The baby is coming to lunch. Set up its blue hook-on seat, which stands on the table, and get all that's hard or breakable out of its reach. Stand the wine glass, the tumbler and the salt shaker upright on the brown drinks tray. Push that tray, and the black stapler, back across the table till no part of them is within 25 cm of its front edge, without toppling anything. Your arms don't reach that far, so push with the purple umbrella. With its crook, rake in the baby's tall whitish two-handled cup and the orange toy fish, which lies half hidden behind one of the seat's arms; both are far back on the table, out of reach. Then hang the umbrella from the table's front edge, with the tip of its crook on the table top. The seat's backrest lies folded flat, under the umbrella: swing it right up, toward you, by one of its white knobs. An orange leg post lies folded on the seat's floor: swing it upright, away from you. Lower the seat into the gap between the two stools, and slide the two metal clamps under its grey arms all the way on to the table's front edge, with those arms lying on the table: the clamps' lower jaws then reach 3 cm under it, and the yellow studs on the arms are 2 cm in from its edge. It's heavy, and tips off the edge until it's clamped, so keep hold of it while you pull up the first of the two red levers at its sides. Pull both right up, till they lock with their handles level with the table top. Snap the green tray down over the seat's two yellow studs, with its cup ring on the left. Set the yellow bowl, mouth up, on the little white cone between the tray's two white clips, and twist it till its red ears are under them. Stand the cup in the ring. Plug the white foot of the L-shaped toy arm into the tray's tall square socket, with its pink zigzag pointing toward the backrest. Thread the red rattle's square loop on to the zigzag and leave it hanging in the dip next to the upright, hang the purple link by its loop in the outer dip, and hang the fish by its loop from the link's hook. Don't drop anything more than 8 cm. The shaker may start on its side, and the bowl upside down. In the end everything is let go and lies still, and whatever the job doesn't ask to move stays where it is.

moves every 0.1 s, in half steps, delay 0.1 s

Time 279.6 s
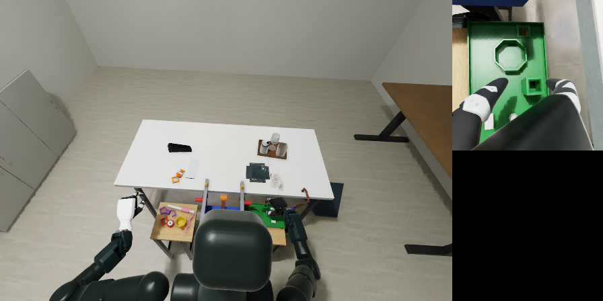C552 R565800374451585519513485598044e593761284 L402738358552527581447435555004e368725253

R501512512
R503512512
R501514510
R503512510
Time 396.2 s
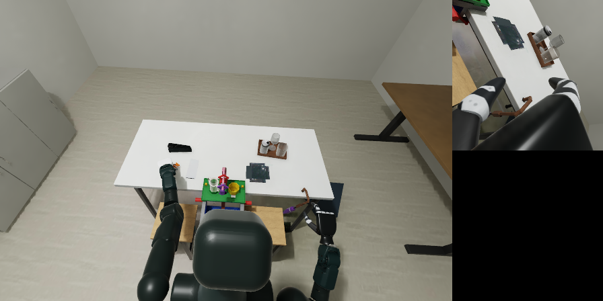C552 R603736345468537587548427549051e594769245 L419777429524589538435486575038e440735335

L478484530506514538490
L484486525506514536490
L487492521508514536490
L489494517510516535490
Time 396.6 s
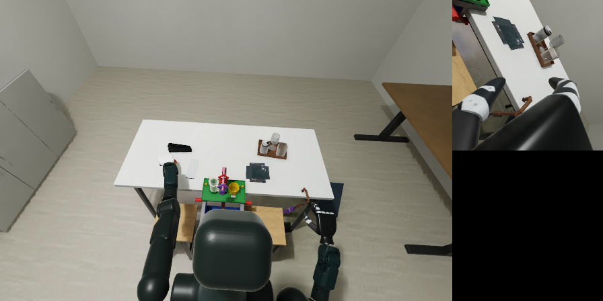C552 R603736345468537587548427549051e594769245 L415776434505591540449468580038e437729337

L495492516512516533490
L499490516516516533490
L501494512516516533490
L505500508514516531490
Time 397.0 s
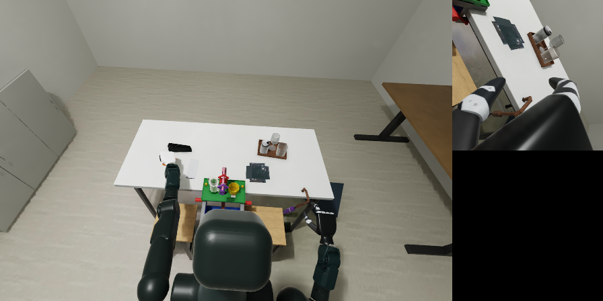C552 R603736345468537587548427549051e594769245 L415772439489586550468449580038e437730337

L504494506516518531490
L504490506518518531490
L506492502516520531490
L508496499514520531490
